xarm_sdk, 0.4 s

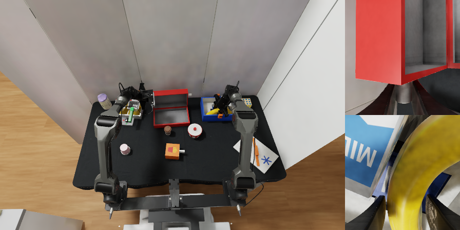R 487 -292 36, 6 20 -98, -94 -31 -12, 40. L 551 151 124, 49 -36 -80, -86 -5 -50, 16. Camera -199 -4 1042, 55 1 -83, -3 -100 -3
right.set_servo_cartesian([487.1, -292.2, 35.6, -172.9, 10.1, -70.5])
right.set_gripper_position(339)
left.set_servo_cartesian([550.8, 151.0, 124.0, -147.7, -19.2, -98.7])
left.set_gripper_position(136)

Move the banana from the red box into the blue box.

right.set_servo_cartesian([487.3, -295.1, 55.6, -172.9, 10.1, -70.5])
right.set_gripper_position(331)
left.set_servo_cartesian([550.8, 151.0, 124.0, -147.7, -19.1, -98.7])
left.set_gripper_position(0)
